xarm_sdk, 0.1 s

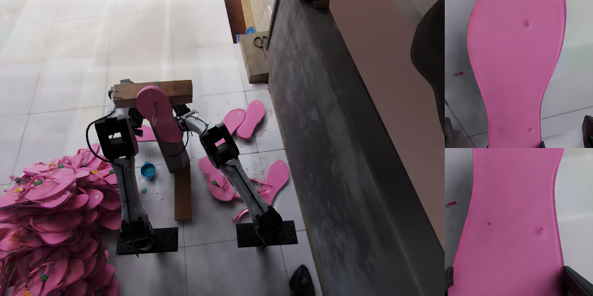R 489 179 85, 9 66 -75, 99 -14 -1, 73. L 509 286 146, 4 -1 -100, 98 -18 4, 98. Camera -112 -48 1089, 46 -3 -89, -6 -100 0
right.set_servo_cartesian([488.9, 178.9, 84.9, -179.4, -41.7, 81.4])
right.set_gripper_position(632)
left.set_servo_cartesian([509.2, 285.7, 145.5, 177.4, 0.4, 79.6])
left.set_gripper_position(850)

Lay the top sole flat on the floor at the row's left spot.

right.set_servo_cartesian([484.2, 184.3, 89.8, -178.3, -43.6, 82.6])
right.set_gripper_position(344)
left.set_servo_cartesian([501.9, 280.6, 132.2, 180.5, 0.5, 80.6])
